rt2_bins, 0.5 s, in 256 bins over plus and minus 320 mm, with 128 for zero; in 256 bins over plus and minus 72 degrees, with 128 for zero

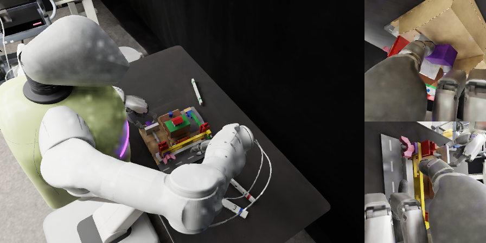R 364 -188 163, -71 45 -54, -54 14 83, 29, tips -42 -74 200, -39 -110 199, -20 -74 103, 1 -77 96, 20 -84 87. L 292 80 71, 16 -48 -86, 99 10 13, 24, tips -44 77 198, -42 108 198, -20 74 102, 0 76 96, 18 82 86. Camera 68 -598 1023, 30 52 -80, 86 -50 0

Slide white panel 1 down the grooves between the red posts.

0 128 128 128 128 128 128 180 128 128 128 128 128 128 128 128 128 128 128 128 128 128 128 127 129 131 128 128 128 162 127 126 129 127 130 129 128 128 128 128 128 128 128 128 128
